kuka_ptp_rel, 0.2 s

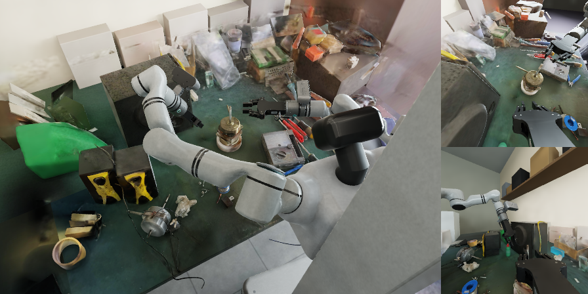R joints 34 105 -111 -74 -55 -34 91, 444 75 199, 40 91 -8, 91 -40 0, 27. L joints -54 -68 99 44 87 90 -118, 463 255 163, 21 -45 -87, -90 -43 0, 27. Camera -313 430 1015, 59 -20 -78, -32 -95 0

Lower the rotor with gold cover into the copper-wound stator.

END
